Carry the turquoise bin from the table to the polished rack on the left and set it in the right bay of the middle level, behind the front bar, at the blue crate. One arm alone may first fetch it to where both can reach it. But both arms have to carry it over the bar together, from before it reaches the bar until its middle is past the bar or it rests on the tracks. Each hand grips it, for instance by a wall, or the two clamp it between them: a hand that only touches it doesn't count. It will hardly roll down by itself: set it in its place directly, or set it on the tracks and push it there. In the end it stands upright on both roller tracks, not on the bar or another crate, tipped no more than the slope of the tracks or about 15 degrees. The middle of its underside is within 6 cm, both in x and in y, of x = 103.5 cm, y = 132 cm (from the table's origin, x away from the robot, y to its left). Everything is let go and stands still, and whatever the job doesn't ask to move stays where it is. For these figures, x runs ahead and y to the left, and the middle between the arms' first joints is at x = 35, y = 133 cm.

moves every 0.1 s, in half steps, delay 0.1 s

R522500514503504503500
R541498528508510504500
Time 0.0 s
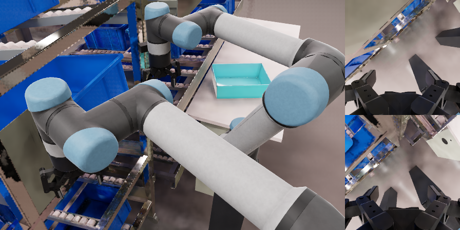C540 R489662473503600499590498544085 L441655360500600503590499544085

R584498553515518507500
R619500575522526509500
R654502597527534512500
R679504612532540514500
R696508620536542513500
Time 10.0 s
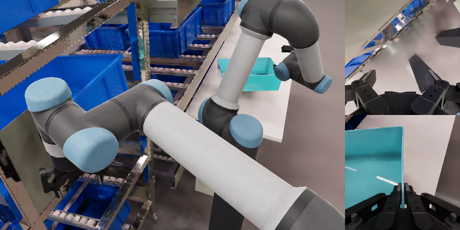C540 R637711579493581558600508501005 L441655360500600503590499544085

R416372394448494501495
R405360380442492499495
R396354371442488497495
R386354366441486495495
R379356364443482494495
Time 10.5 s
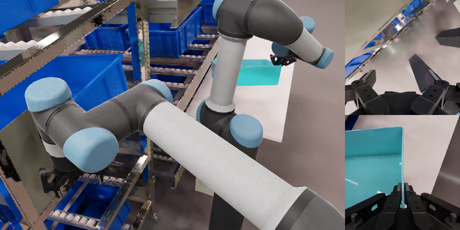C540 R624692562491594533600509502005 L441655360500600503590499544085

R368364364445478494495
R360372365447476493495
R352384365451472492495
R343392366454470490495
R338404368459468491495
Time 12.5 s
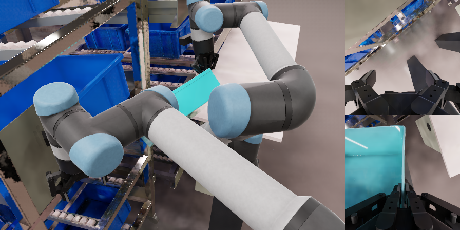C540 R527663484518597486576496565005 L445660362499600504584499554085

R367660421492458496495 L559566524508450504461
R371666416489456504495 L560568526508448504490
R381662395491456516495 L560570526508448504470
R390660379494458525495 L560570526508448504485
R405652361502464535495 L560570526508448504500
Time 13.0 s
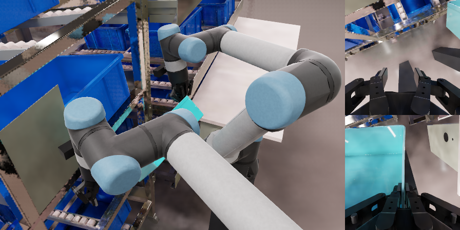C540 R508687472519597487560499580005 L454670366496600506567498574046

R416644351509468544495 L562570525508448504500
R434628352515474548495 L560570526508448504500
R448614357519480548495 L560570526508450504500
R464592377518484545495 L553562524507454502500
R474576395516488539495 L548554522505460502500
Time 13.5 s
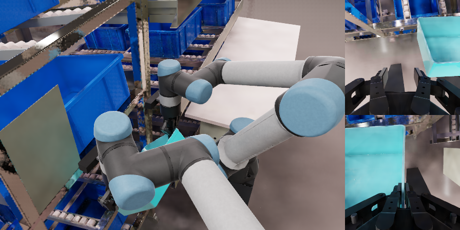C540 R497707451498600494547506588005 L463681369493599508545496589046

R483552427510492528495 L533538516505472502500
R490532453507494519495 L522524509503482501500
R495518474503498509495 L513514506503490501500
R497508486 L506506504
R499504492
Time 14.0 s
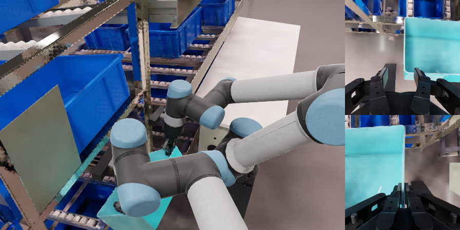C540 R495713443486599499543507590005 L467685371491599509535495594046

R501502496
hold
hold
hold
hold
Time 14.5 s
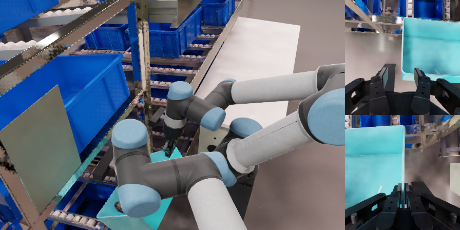C540 R495714442486599499543507590005 L467685371491599509534494594046

hold
L494522502
L489544506500502500500
L483584512499504503500
L478616516
L480634515499504503500
L483644512
L490626508
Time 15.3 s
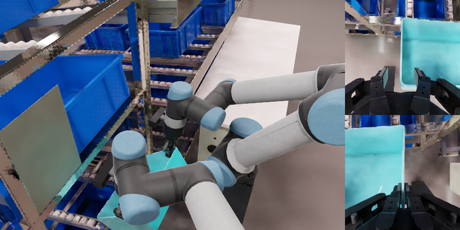C540 R495714442486599499543507590005 L465700374490599510536495593046

L495608504
L498576501
L499550498
L499530498499500498460
L499518498499500498460
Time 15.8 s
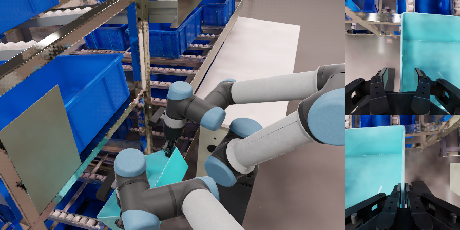C540 R495714442486599499543507590005 L464712375489599510536495593046

L499510498499500498460
L499506498
L501504497497500499464
L501504497498500501478
L501502497498500501493
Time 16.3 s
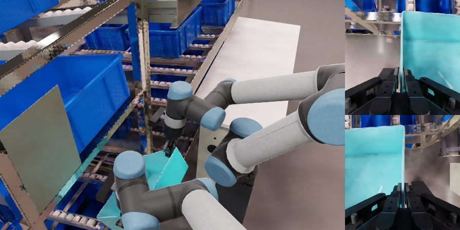C540 R495714442486599499543507590005 L464713375490599510536494593006

L501502497498500501494
L501502497498500501495
L499502498498500501495
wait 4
R485512505501498504495 L488512502501500504495
R470522511505498507495 L475524507503498508495
R444544522507496514495 L452546515506498513495
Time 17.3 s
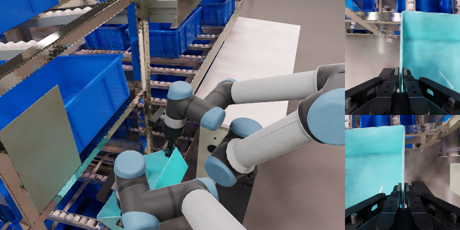C540 R494714443485599499543507590005 L464714375489599510536495593006

R423560529509496520495 L431564522509496520495
R402576536512496528495 L411578531511496526495
R389586541513496531495 L396588536512496530495
R382590545514498535495 L385590540514498533495
R379592546515498537495 L377590543515498537495
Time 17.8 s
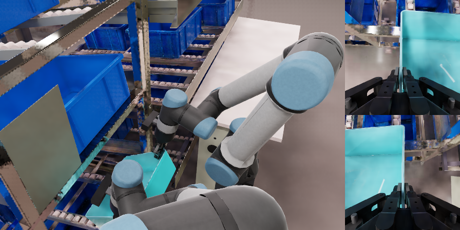C540 R480724448473596504540507591005 L452724380477596515535493593006

R375590548515498537495 L372590545515500537495
R372588547514500535495 L368588546513500538495
R367586549514500533495 L362586548512500534495
R363584552513500531495 L359584551511500532495
R360580553511500526495 L355578552509500526495
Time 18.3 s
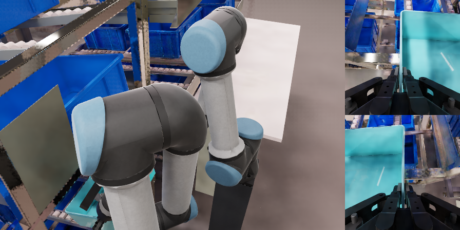C540 R461737456456589511539508592005 L432737388460589522536493593006

R356576554509500520495 L351574554507500521495
R369568550505500513495 L365568549505500513495
R382562545503500509495 L378562545503500509495
R408554534 L406554535
R433546526 L428546525
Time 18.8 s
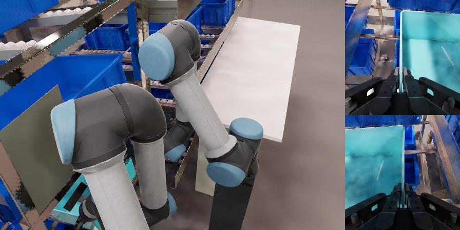C540 R441747464448585514538508592005 L413747396453584525537493593006

R453540518500500500495 L449540518500500500495
R466534512 L464536512
R479528507 L477528506
R489522504 L484522503
R494516502499500498529 L492516501499498498529
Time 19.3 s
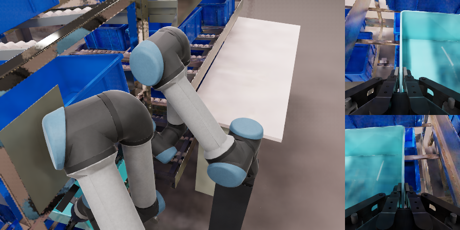C540 R435752467448584514538508592005 L406753398453584525537493593006

R498512501499500498529 L494512500499498498529
R499508498499500498529 L496508499499498498529
R501506497499500498529 L497506499498500501529
R501504497499500498521 L497504499500500500522
R503504497499500498507 L498502501500500500507
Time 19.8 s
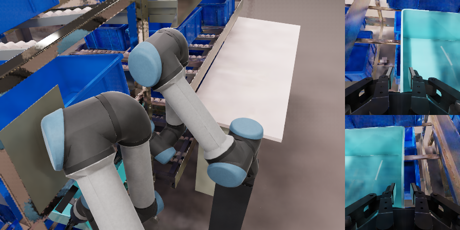C540 R434753467449585514538507592034 L406754398453585525537493593034

R503504497
R501504496
R501502496
hold
hold
hold
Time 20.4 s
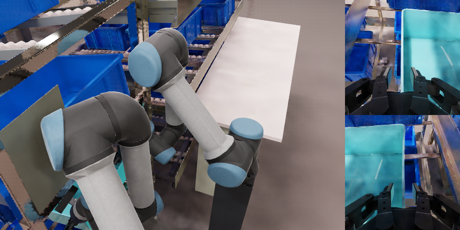C540 R434754466449585514538507592034 L406754398453585525537493593034

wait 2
R508480499503500503500 L508482497501500504500
R515460495506500504500 L514464493504500505500
R535428486510500509500 L531436485505502507500
R555402477515500514500 L546414480507502508500
R568410438519500517500 L567408468506502506500
R577426403521500518500 L585410458506502504500
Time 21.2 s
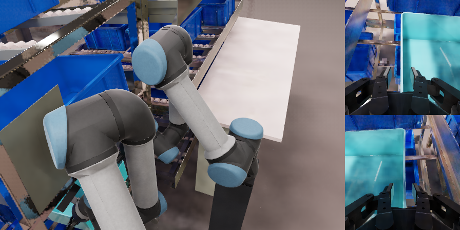C540 R439746464446582518538505592034 L410747396451583527537492592034

R560452367519500517540 L597424445502502499540
R542474341515500512540 L602436435500502494540
R515504330510500509540 L594454436497502491540
R496528324504500505540 L583468439496500489540
R477552343503500503540 L559482456497500492540
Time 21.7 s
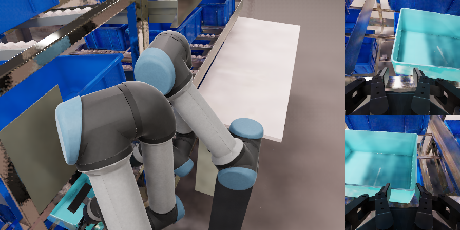C540 R445741443441577524538500593058 L424737388453584527538492592058

R465566362501500502527 L539490472498500494527
R457568401501500502513 L522494484499500498512
R452566434500500500511 L512496492499500498511
R446552468 L506496498500500500506
R442540493 L504496499
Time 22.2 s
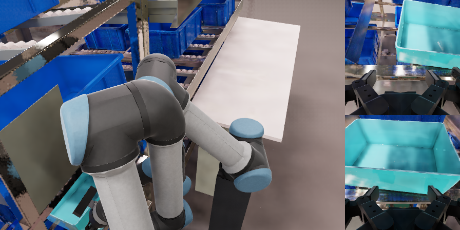C540 R440750426440577524538500593084 L428737384455586526538492592085

R436530510 L502496499
R429524521
R423522529
R421522534
R418522537
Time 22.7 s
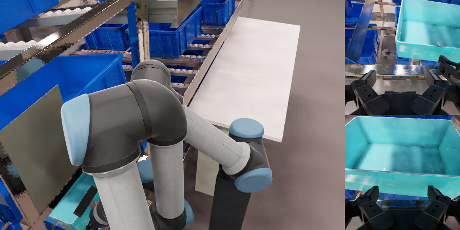C540 R430755428441577524538500593084 L429736384455585526538492592085

R418522537
R416522538
R416520538
R420520536
R421518536
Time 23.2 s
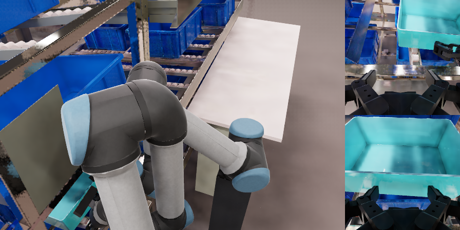C540 R417758433441577524538500593084 L429736384455585526538492592085

R429518533
R435516531
R446514527
R454512525
R467508520
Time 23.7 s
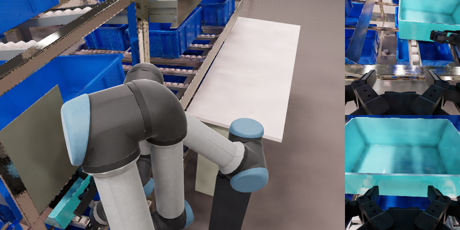C540 R407760437441577524538500593084 L429736384455585526538491592085

R479506514
R489504510
R494502508
R496502506
R498500505
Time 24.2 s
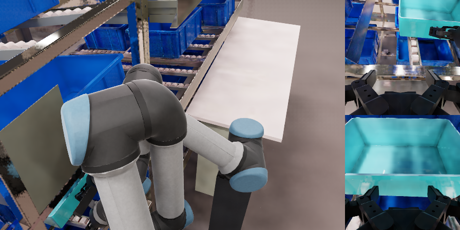C540 R405761438441577524538500593084 L429736384455585526538492592085

R498500505
hold
hold
hold
hold
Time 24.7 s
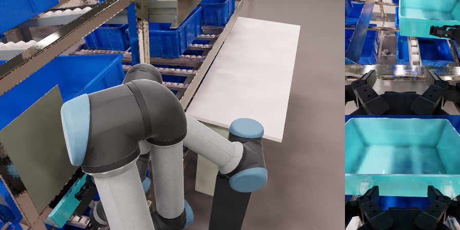C540 R405761439441577524538500593084 L429736384455585526538492592085

R523492492
R543484485
R583466477
R615448471
R644430475
R664416483499500498500
R671408504498500494500
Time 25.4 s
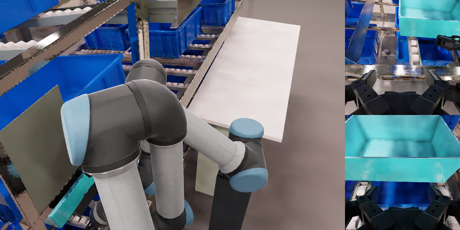C540 R420755436441577524538500593084 L429736384455585526538492592085

R671404523495500491500
R652412536494500489500
R633422541494500487500
R593444531495500491500
R560462521497500492500
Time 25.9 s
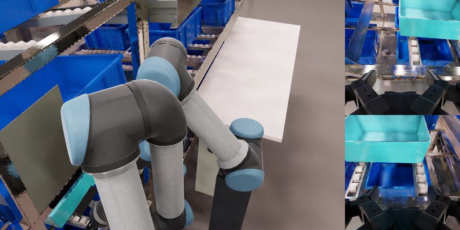C540 R443743440445581522538500593084 L429736384455585526538492592085

R534478512
R517488505
R509492501
R504496501
R502496499
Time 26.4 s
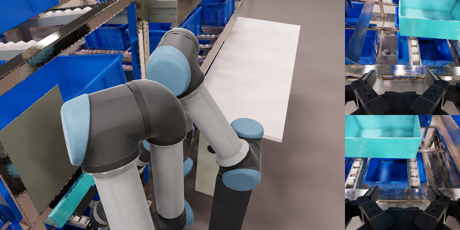C540 R447740442447582522538500593084 L429736384455585526538492592085

hold
hold
hold
hold
hold
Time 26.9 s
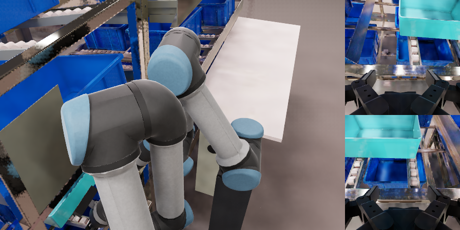C540 R447740442447582522538500593084 L429736384455585526538492592085

hold
hold
hold
hold
hold
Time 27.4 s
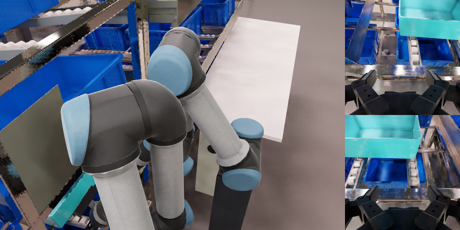C540 R447740442447582522538500593084 L429736384455585526538492592085

hold
hold
hold
hold
hold
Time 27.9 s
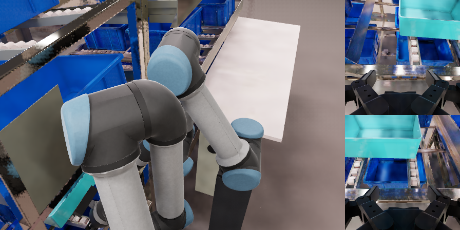C540 R447740442447582522538500593084 L429736384455585526538492592085

done
